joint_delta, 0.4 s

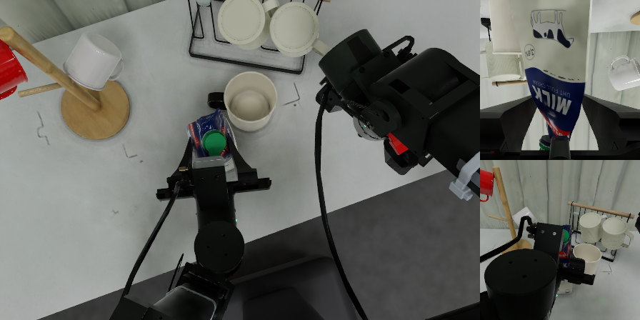R joints 16 108 81 -60 14 76, 356 -199 177, 11 -22 -97, 87 50 -2, 84. L joints -39 128 37 79 -29 -3, 403 33 142, 97 -18 -19, 18 98 0, 58. Camera 269 24 761, 15 -5 -99, -29 -96 0

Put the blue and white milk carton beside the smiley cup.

R500500500500500500501 L507469499471508502494
